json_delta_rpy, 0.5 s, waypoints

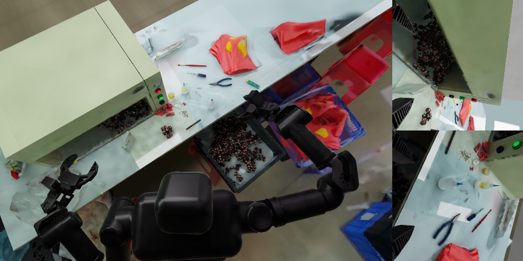R 509 -267 127, 47 55 -69, 81 -59 8, 94. L 265 439 190, 90 -36 -26, -37 -93 2, 94. Camera 72 -29 1125, 30 -2 -95, -4 -100 0

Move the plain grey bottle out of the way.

{"right": {"position": {"x": 25.4, "y": 81.2, "z": -45.6}, "rotation": {"roll": 5.8, "pitch": 1.6, "yaw": 1.1}}}
